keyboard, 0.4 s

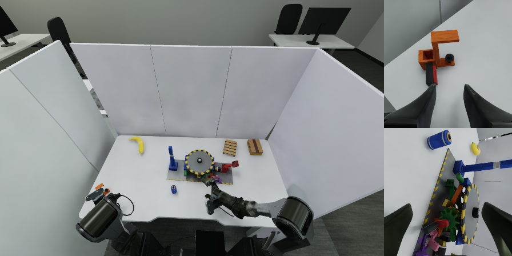R 69 831 335, -61 50 61, -22 -85 48, 98. L -462 870 293, -42 72 55, 79 -2 62, 38. Camera 944, 0 73 68, 100 0 0

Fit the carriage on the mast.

L> a7 f1 s6 k1 q3
